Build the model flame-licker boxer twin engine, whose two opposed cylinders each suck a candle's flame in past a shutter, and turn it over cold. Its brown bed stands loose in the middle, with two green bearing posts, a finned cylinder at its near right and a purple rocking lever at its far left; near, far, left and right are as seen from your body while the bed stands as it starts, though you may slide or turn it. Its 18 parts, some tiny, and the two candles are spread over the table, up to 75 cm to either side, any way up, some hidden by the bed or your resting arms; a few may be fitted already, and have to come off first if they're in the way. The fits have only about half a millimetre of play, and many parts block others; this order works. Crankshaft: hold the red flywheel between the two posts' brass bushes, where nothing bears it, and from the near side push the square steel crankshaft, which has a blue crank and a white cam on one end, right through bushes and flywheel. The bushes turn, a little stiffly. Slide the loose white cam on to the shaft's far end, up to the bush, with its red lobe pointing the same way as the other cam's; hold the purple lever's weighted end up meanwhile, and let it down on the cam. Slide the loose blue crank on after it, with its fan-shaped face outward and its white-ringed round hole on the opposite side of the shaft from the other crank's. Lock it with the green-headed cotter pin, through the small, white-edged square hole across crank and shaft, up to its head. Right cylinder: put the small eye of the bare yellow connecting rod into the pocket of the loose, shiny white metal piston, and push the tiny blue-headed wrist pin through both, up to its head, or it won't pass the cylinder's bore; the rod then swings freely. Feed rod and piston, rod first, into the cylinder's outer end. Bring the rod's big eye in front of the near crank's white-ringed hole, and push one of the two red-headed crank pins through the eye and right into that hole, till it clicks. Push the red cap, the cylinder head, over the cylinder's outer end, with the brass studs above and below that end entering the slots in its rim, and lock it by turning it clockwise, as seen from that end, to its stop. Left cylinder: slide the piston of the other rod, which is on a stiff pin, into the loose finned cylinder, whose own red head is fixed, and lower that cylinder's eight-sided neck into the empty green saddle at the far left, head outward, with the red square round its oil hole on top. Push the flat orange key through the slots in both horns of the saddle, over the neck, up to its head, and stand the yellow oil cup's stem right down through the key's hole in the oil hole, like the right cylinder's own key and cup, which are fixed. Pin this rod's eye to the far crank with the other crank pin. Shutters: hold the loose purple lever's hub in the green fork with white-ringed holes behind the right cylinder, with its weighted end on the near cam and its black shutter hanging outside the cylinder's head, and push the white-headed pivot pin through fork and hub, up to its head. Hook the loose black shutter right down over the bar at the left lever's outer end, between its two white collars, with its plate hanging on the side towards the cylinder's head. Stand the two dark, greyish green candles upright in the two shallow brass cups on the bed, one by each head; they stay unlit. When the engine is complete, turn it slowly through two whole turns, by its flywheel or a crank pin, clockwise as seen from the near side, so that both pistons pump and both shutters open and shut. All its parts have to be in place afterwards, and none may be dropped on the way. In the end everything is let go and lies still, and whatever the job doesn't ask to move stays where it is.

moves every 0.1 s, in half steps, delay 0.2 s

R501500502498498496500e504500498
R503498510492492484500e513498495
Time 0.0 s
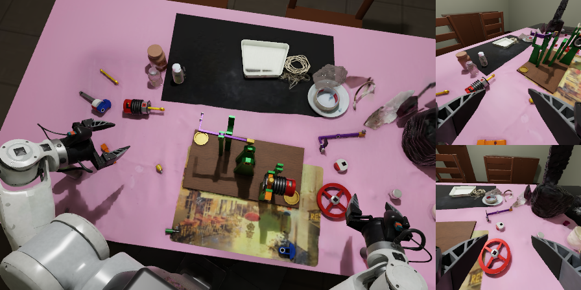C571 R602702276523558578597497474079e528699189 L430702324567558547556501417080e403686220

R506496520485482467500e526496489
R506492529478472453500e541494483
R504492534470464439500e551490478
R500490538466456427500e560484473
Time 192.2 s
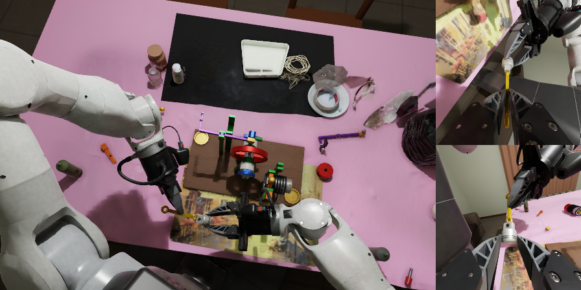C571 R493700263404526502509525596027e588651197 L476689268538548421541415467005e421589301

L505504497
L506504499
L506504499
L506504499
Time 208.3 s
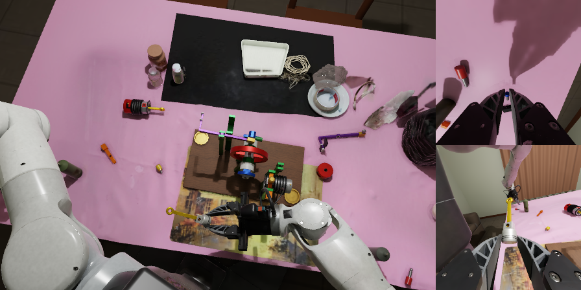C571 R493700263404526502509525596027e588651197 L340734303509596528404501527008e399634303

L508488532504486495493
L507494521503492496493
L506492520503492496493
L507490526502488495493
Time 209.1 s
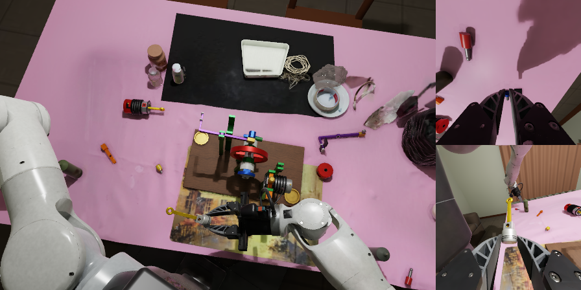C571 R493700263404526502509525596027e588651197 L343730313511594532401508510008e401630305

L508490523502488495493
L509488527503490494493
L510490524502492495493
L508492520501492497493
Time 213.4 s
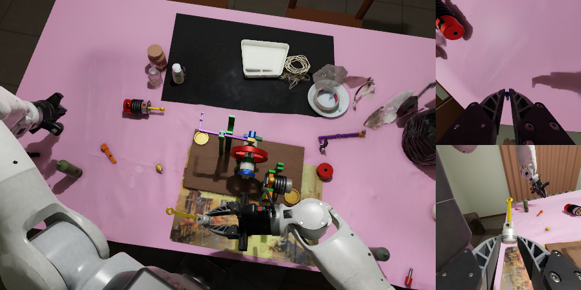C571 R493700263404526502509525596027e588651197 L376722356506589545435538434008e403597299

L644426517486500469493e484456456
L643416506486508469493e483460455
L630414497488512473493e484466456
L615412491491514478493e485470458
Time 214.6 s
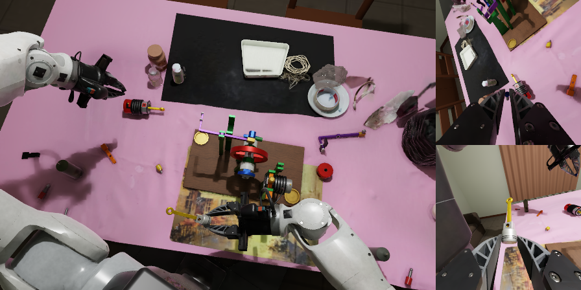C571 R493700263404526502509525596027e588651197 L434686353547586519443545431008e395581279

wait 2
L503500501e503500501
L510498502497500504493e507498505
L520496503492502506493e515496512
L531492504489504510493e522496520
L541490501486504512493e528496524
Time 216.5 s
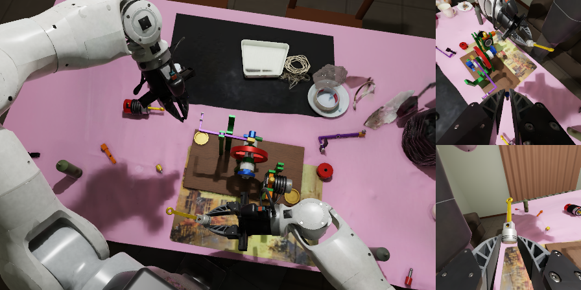C571 R493700263404526502509525596027e588651197 L479672323526584453421491440008e418583297

L519486472488508499493e512508510
L509494491e506504503
hold
hold
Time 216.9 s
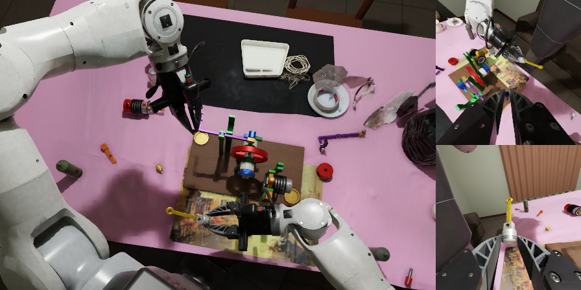C571 R493700263404526502509525596027e588651197 L486667314522577440416484448008e422585299

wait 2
L504508491498500501493e497506504
L512526462492500502493e492520511
L518548423484502504493e482538521
L520560388478504505493e474556527
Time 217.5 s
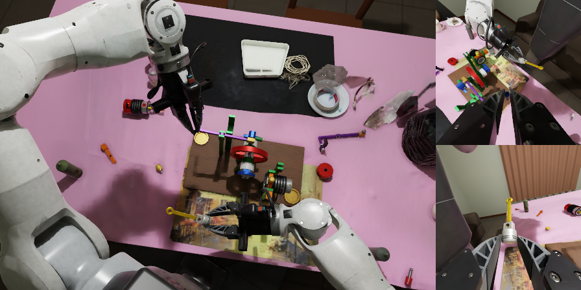C571 R493700263404526502509525596027e588651197 L487668313522577440416483448008e421587300

L521560364480506504493e467570528
L517554356486508503493e459578526
L512544358494508501493e455582517
L507532372501504497493e451582510
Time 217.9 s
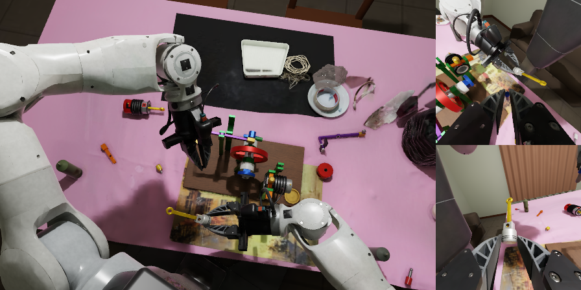C571 R493700263404526502509525596027e588651197 L491681288517570430416473452008e415600305

L502522393508502494493e448576500
L497514418511498492493e451564492
L498508440513496491493e458550488
L498506462514496493493e467536488
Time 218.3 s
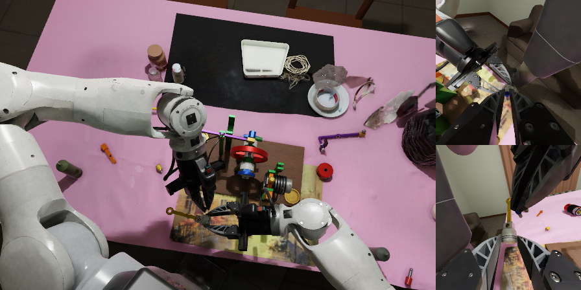C571 R493700263404526502509525596027e588651197 L492687269518573434416476452008e407613306

L498502479511498494493e480522492
L499500489e491510496
hold
hold
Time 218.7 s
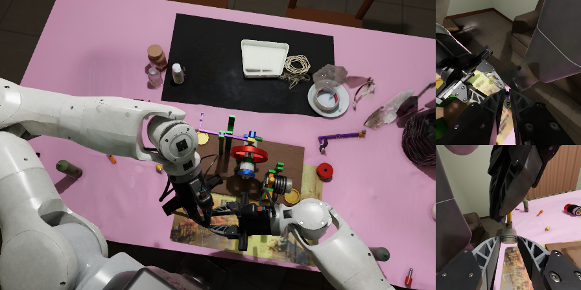C571 R493700263404526502509525596027e588651197 L491688262522577440416484448008e401619305

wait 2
L499502503
L497504504
L496506505
L495504503497500499493
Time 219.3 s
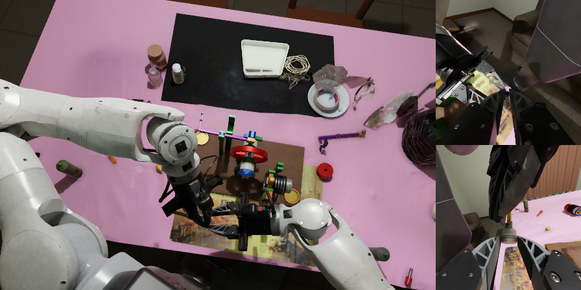C571 R493700263404526502509525596027e588651197 L491688262523577441416485448008e400620304

L495504503
L496506505
L496506505499500498493
L496506505
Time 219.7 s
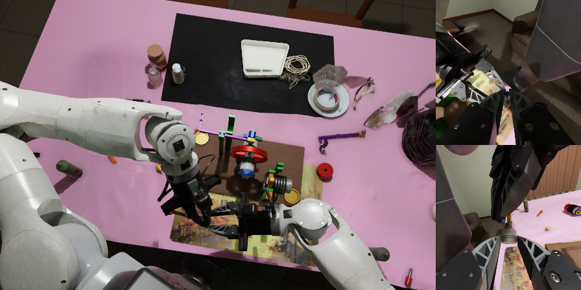C571 R493700263404526502509525596027e588651197 L491689262523577440416485448008e399620304

L496504502
hold
hold
hold
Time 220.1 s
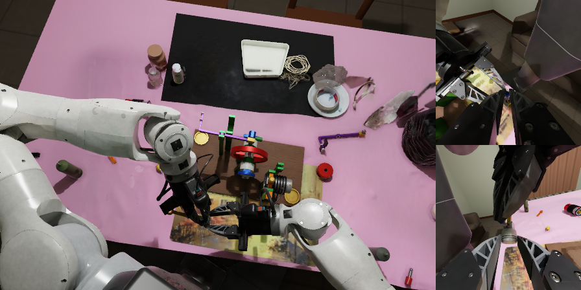C571 R493700263404526502509525596027e588651197 L490689263524576440416485448008e399621303

hold
L499502503499500503493
L497504504
L496506502
L498506501
L498506501
L497506504
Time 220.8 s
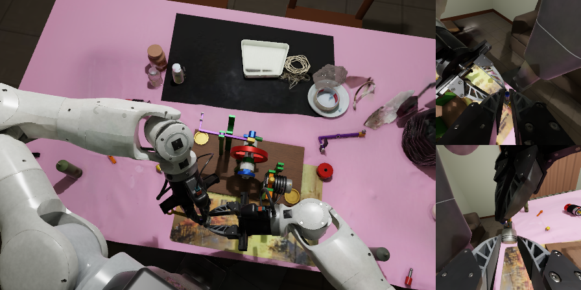C571 R493700263404526502509525596027e588651197 L490690263523576440416484448008e399621303

L497506504
L496506502
L496506502
L496506502
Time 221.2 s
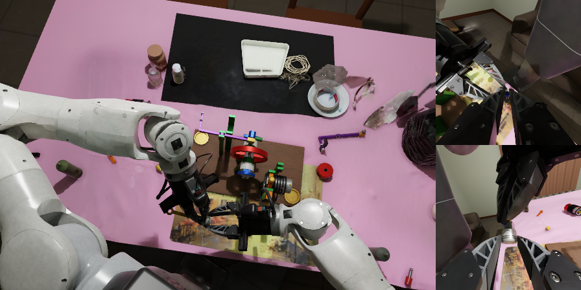C571 R493700263404526502509525596027e588651197 L489691264523576440416484448008e398621303

L498504501
hold
hold
hold
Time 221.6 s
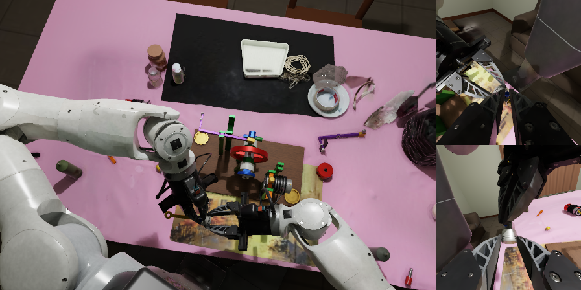C571 R493700263404526502509525596027e588651197 L489692264523576440416484448008e398621303

L500500500500500500514
L500500500500500500505
hold
hold
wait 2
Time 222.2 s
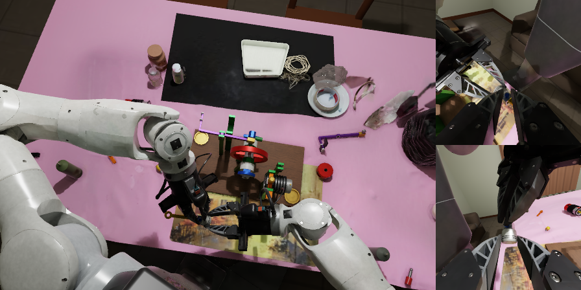C571 R493700263404526502509525596027e588651197 L489692264523576440416484448013e398621303

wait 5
L504494498
L507488496
L505490497502500499487
L501496497502500499487
hold
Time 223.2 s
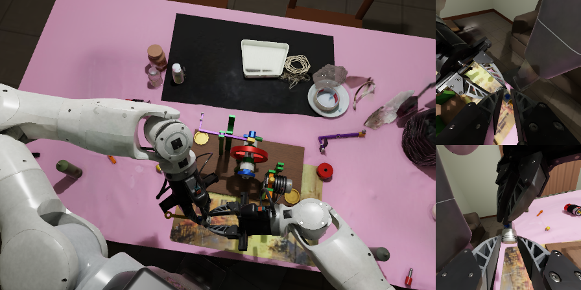C571 R493700263404526502509525596027e588651197 L489691264523576440416484448003e398621303

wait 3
L500502500
L499504503
L496506502
L498504501
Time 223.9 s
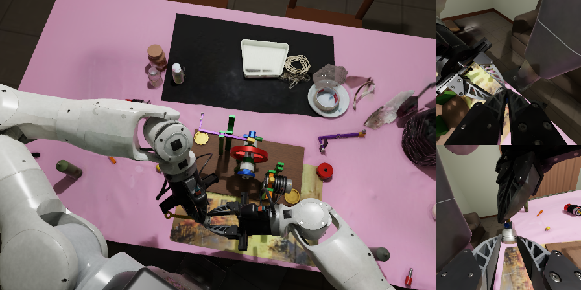C571 R493700263404526502509525596027e588651197 L489691264523577440416485448000e398621303

L498504501
L496506502
L496508505
L497506504
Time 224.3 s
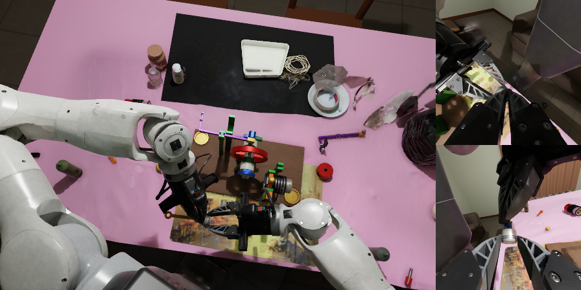C571 R493700263404526502509525596027e588651197 L489692264523577440416485448000e398621303

hold
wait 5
L498490505
L499480512500498500500
L502472517
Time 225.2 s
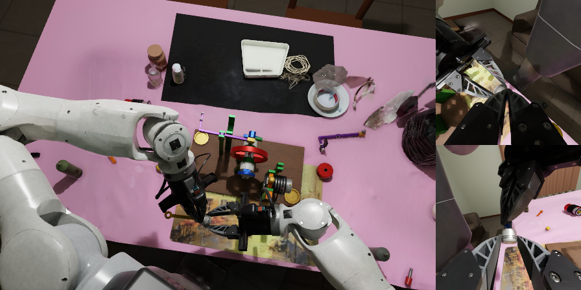C571 R493700263404526502509525596027e588651197 L488692264523577440416484448000e397621303

L501474515502496499500
L500482513502494499534
L498490510500494500534
L499492507500496500524
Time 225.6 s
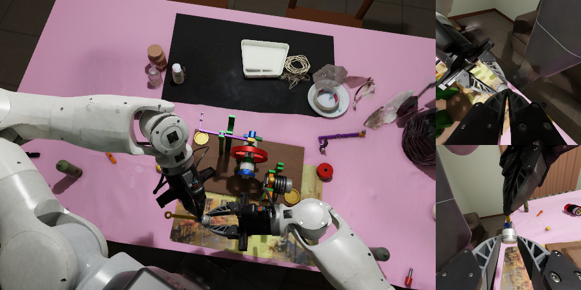C571 R493700263404526502509525596027e588651197 L488688267524577441417485446004e396621302

L501494506502496499506
L501494506
L500494504
L498494505500498500500
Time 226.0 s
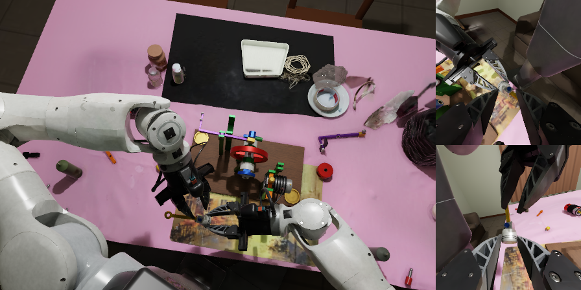C571 R493700263404526502509525596027e588651197 L488687269526577442419485444033e394621300

L499494507500496500500
L500494509502494499500
L501494506
L500494504500498500500
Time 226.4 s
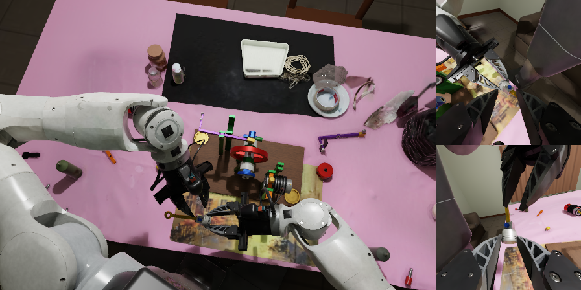C571 R493700263404526502509525596027e588651197 L487687270527577443420485442033e393621300

L500494504500496500500
L499494507
L501494506
L502496504
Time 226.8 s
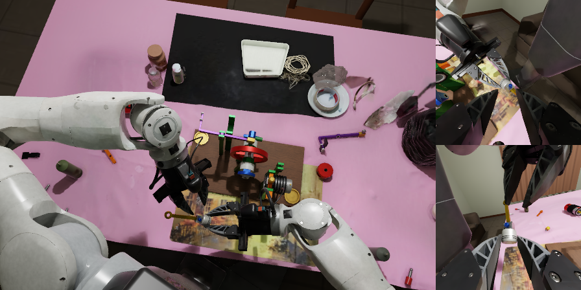C571 R493700263404526502509525596027e588651197 L487686271528578443422485440033e392621299

L503496501
hold
hold
hold
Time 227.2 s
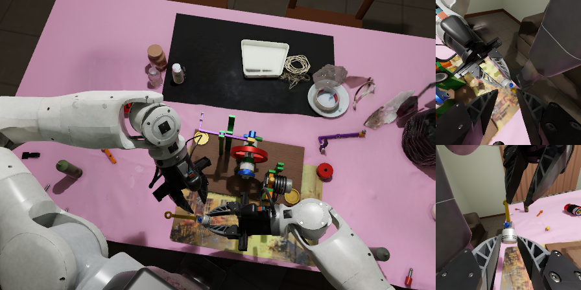C571 R493700263404526502509525596027e588651197 L487686272529578444422485439033e392621299

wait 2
L500500500e499498498
L501502502500498500500e500496500
L504506503500496500500e502492499
L505508504501494502500e503486501
L505508509499492503500e505480502
L505510513499490503500e504476500
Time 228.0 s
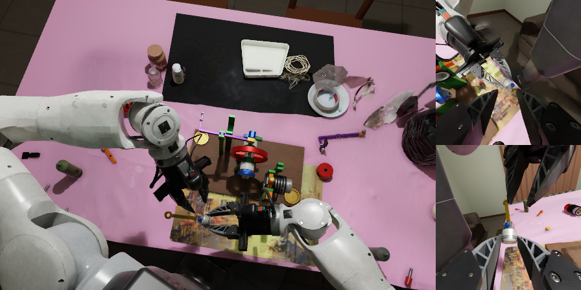C571 R493700263404526502509525596027e588651197 L488686272530578445424485437033e392619298

L503514523501486502500e504472498
L501516529502484504500e503468496
L499516537502482504500e503464494
L495518543504478503500e502460490
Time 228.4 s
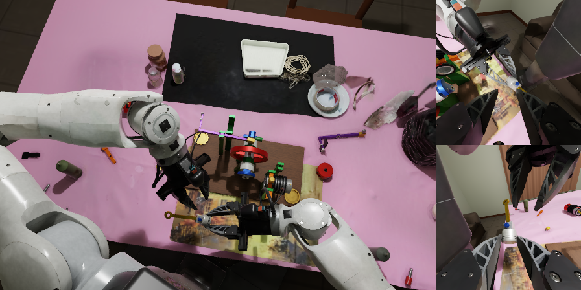C571 R493700263404526502509525596027e588651197 L489689276534578447430483431033e393614298

L490518555505472504500e497460486
L485516562505470506500e495460482
L481514571507468505500e493458479
L475512577509466504500e491458473
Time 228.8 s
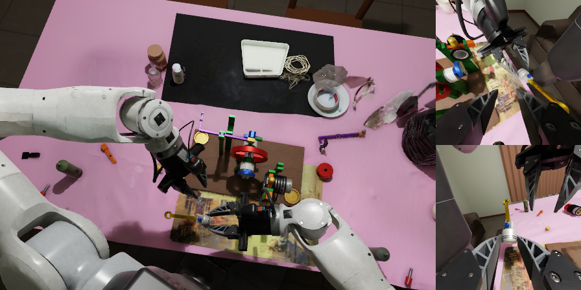C571 R493700263404526502509525596027e588651197 L487692285541580455444483419033e392606295

L467510583511462503500e488460468
L461506586513460502500e486462464
L456502589512460501500e485466463
L453498586512462501500e483472464
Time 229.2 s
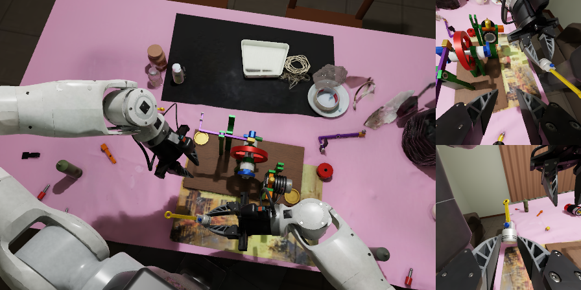C571 R493700263404526502509525596027e588651197 L482694301548583473468488406033e390599290

L448498582510462502500e483476464
L449494574509464500500e484480465
L449494567511468499500e484484465
L454492558509472500500e486488469
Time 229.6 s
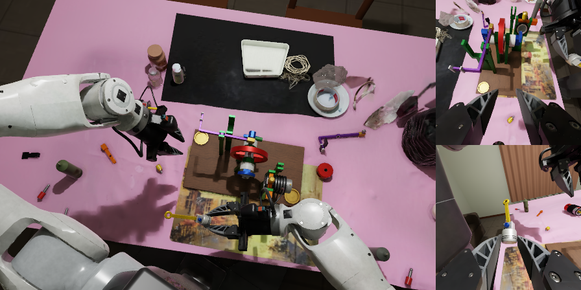C571 R493700263404526502509525596027e588651197 L472694317553584492493494400033e387594283

L459494546506476499500e489490474
L468496535506482499500e492492480
L479498520504490498500e493496488
L491498509e497498495
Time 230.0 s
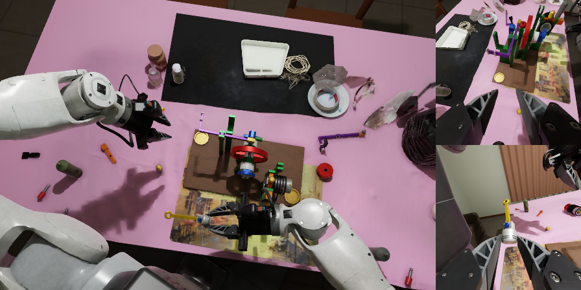C571 R493700263404526502509525596027e588651197 L465693325554584504509499400033e385592278

L496500505
hold
hold
hold
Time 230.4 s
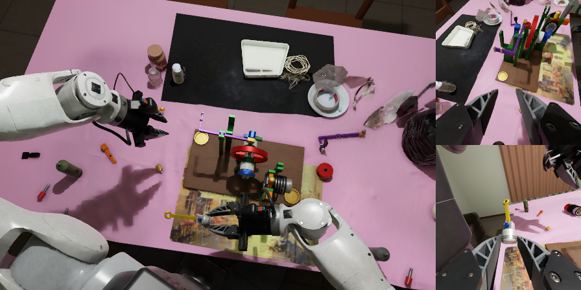C571 R493700263404526502509525596027e588651196 L463692327554584506512500401033e384591277

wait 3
R529468496505500497490
R559436492511502494490
R577442500519506488490
R578466502524508485490
R566478501522508486490
R568484500521508484490
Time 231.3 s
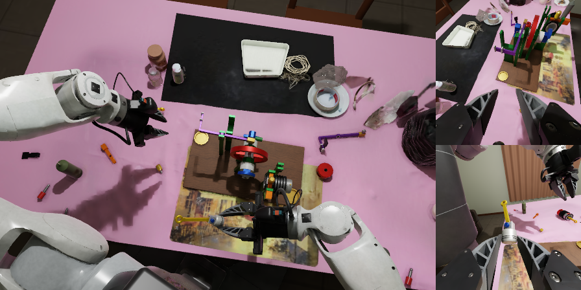C571 R503690262405530506511515598027e590645189 L463692327554584506512500401033e384591277

R573488502524508485490
R567490503520508487490
R567496503519506485490
R575498506524506485490
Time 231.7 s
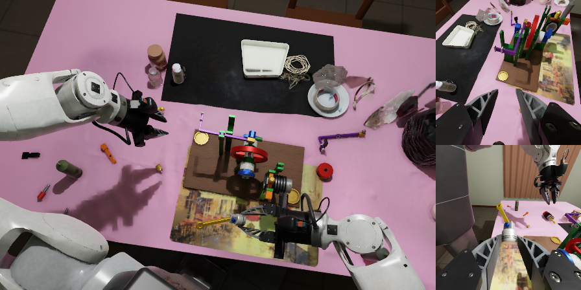C571 R516687263409537516516498599027e590639179 L463692327554584506512500401033e384591277

R569498507522508486490
R569502507519508485490
R574504508524508485490
R570506508522508486490
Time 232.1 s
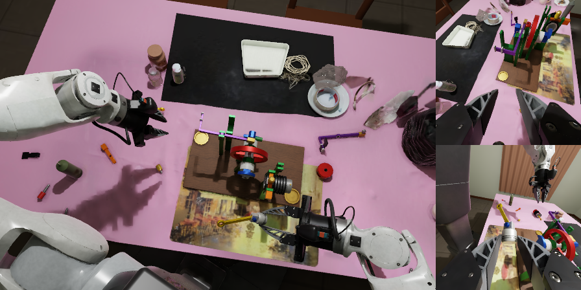C571 R529687264413543525518481596027e589636172 L463692327554584506512500401033e384591277

R569508507520508487490
R573510509522508486490
R568510509519508488490
R565512509519508488490
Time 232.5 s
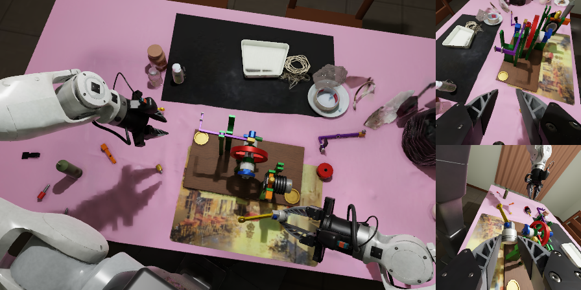C571 R544688266420546538519461590027e588634167 L463692327554584506512500401033e384591277

R569514511522508486490
R564514509520508487490
R565516511520506487490
R568518514522506486490
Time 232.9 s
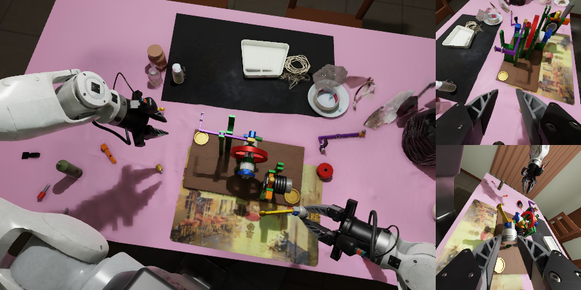C571 R557690268426547548519446582027e587633165 L463692327554584506512500401033e384591277

R562516515519508488490
R557518518519506488490
R554518521520504487490
R547520521517504489490
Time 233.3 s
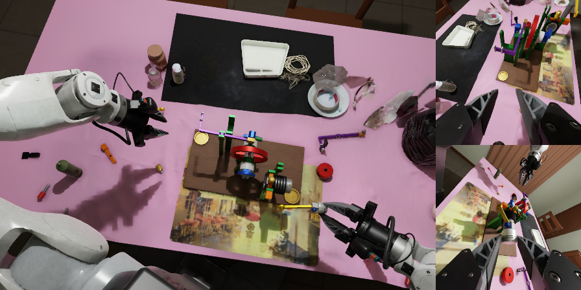C571 R570693272433545559516432571027e587634165 L463692327554584506512500401033e384591277

R532514513511504494490
R516512517509504495490
R508510523511502494490
R503510523511502494490
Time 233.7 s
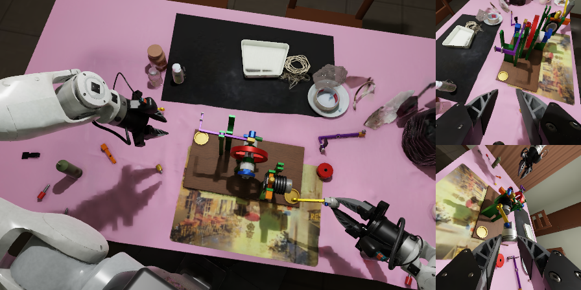C571 R577695275437543564514425564027e588635167 L463692327554584506512500401033e384591277

R503508519507502496490
R503508514505502497490
R504504512505502497490
R503506510504500498490
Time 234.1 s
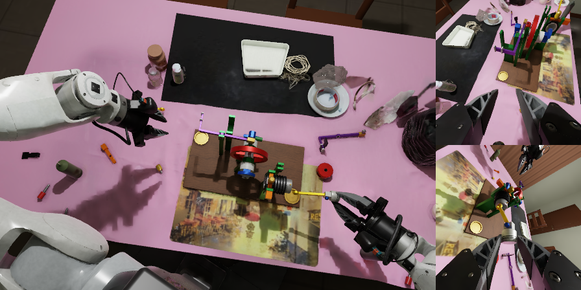C571 R579697279440541569512420558027e588637169 L463692327554584506512500401033e384591277

R503504510504500498490
R501504511505500497490
R501504511
R501504506
